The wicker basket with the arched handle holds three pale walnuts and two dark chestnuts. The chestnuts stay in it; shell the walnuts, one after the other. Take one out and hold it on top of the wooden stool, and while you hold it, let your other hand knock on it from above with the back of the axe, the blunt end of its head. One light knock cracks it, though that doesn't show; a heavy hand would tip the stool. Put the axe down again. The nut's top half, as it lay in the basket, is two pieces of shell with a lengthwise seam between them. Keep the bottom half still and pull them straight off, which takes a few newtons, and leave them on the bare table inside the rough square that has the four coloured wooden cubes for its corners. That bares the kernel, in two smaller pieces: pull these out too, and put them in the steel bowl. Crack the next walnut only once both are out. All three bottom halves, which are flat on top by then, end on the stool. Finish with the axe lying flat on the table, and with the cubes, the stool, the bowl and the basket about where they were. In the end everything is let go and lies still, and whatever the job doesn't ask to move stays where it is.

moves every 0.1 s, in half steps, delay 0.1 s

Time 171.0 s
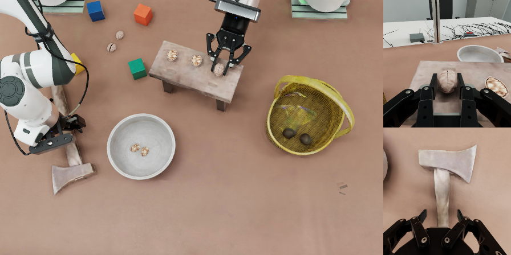C572 R392758330500600500405500468088e372615417 L514709361466529411406498535035e629612408

R502512483
R502512483
R503512485
R503512487501498502460
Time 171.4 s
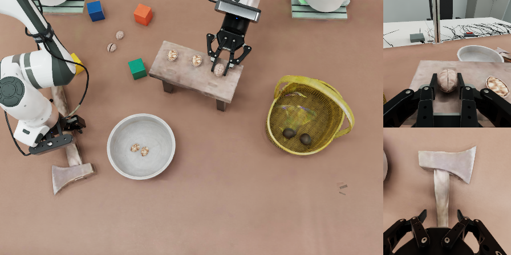C572 R392758329500600499405500469088e372615417 L514709361466529411406498535035e629613407

R502508493501498502460
R500504497501498502460
R498500501501498502460
R498496504503500500460
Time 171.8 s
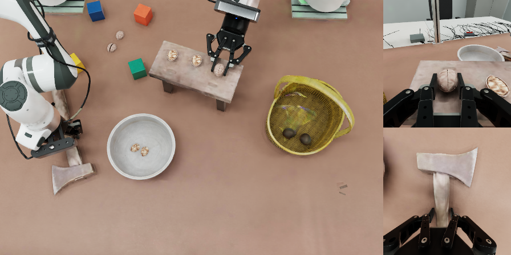C572 R392760327500600499405500468047e373617415 L514709361466529411406500535035e629614407

R497494505503500500460
R497494505503500500462
R497494505503500500462
R497494505502500499462
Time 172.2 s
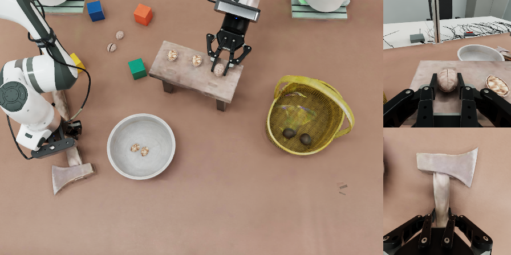C572 R392760327500600500405500468038e373617415 L514709361466529411406500535035e629614407

R497494505
R498494504
R498494504
R498494504
R498494504
R498494504
R498494504 L498502501500500500465
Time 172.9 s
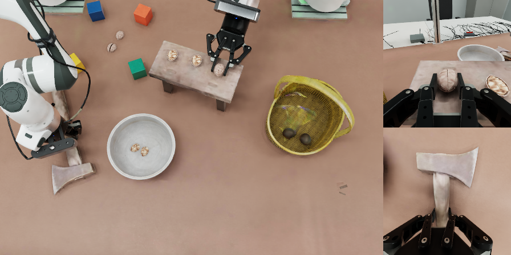C572 R392760327500600500405500468038e373617415 L514709361466529411406500535035e629614407

R500494503 L498502501500500500465
R500494503 L500504503500500500467
R501494502 L500506503500500500468
R504494502 L500506503500500500468
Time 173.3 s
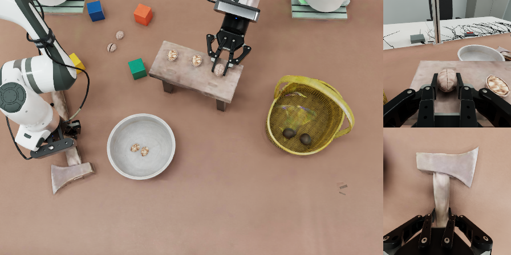C572 R391760328500600501405500468038e372617415 L514709361466529410406500535032e629614407

R504494502 L500506503501500502468e505508493
R504494502 L500506503e507508492
R504494502 L500506503
R504494499 L500506503
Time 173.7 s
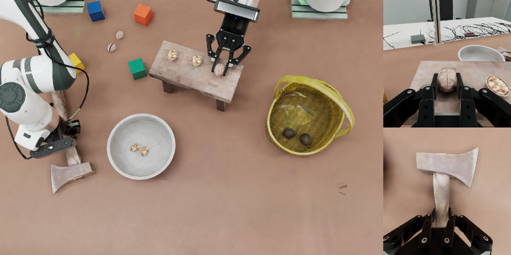C572 R391760328500600501405501468038e372617415 L514709361467528410406501535032e629614407

R505494496 L500506503
R503496495 L500506503
R502496493 L500506503
R501498494 L500506503
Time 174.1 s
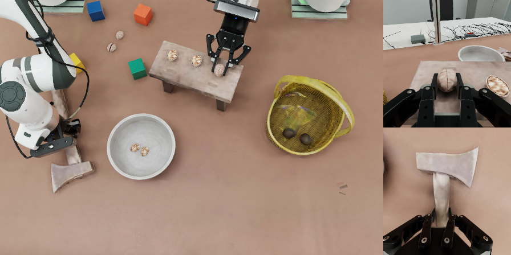C572 R392760329501600501405501468038e372617415 L514709361467528410406500535032e629614406

R502500496 L500506503
R502500496 L500506503
R502502496 L500506503
L500506503
L500506503
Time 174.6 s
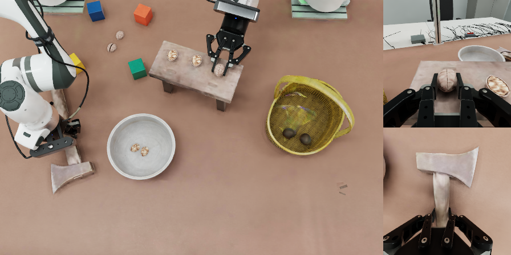C572 R392759328501600500405501468038e372616415 L514709361467528410406500535032e629614406

L500506503
L500506503
L500506503
R500494500 L500506503
R500486500 L500506503
R501464502 L500506503
R501440502 L500506503
R508406509500498503490 L500506503
R512378518 L500506503
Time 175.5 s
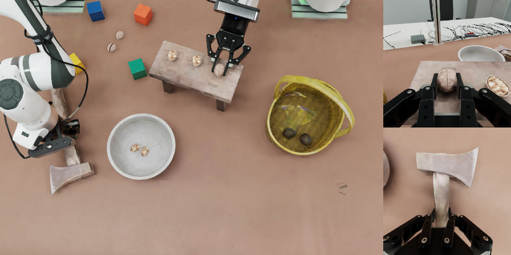C572 R392756327501600499405501468038e372615417 L514709361467528410406500535032e629614406

R534358532495496509490 L500506503
R551346541489492514490 L500506503
R579348549477488526490 L500506503
R594356555468484536490 L500506503
